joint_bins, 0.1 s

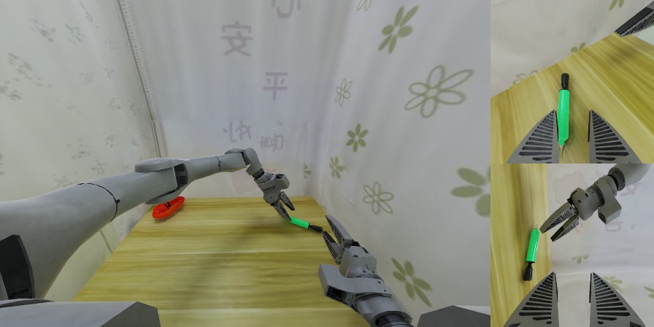R joints -144 -21 -5 -151 -83 -24 -7, 215 -256 180, 99 -6 -14, 14 -1 99, 59. L joints -2 14 84 -62 -24 6 -65, 365 -181 87, -17 -61 -77, -88 45 -16, 55. Base. Camera -124 23 593, 89 1 -45, 1 -100 0

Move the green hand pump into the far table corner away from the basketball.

128 128 128 128 128 128 128 128 128 128 128 128 128 128 128 117 132 128 128
